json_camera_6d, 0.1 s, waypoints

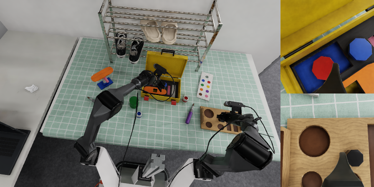R 493 137 914, 7 6 100, 99 14 -8, 41. L 118 -71 1005, 36 5 93, 74 60 -32, 61. Camera 910, 3 -50 -87
{"right": {"position": [0.493, 0.137, 0.914], "rotation": [0.146, -0.988, 0.045, 0.987, 0.142, -0.078], "gripper": 0.041}, "left": {"position": [0.118, -0.071, 1.005], "rotation": [0.573, -0.800, -0.179, 0.735, 0.598, -0.319], "gripper": 0.061}}

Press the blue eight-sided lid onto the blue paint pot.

{"right": {"position": [0.492, 0.137, 0.913], "rotation": [0.147, -0.988, 0.042, 0.986, 0.143, -0.081], "gripper": 0.042}, "left": {"position": [0.138, -0.074, 1.015], "rotation": [0.576, -0.796, -0.186, 0.727, 0.603, -0.328], "gripper": 0.060}}
